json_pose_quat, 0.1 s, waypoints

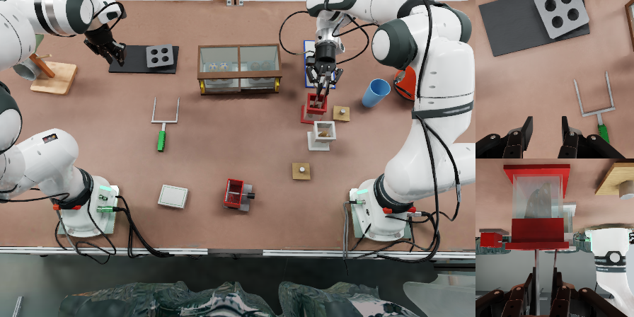R 374 -329 147, -96 9 -26, -9 -100 0, 32. L 427 416 241, 0 0 -100, -25 -97 0, 41. Camera -234 -27 1034, 36 1 -93, 1 -100 -1
{"right": {"position": [0.374, -0.329, 0.147], "rotation": [0.030, -0.792, 0.036, 0.609], "gripper": 0.032}, "left": {"position": [0.427, 0.416, 0.241], "rotation": [0.002, -0.992, 0.126, 0.000], "gripper": 0.041}}

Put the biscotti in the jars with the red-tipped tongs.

{"right": {"position": [0.372, -0.328, 0.150], "rotation": [0.035, -0.789, 0.041, 0.612]}, "left": {"position": [0.426, 0.416, 0.242], "rotation": [0.000, -0.992, 0.122, -0.006], "gripper": 0.040}}
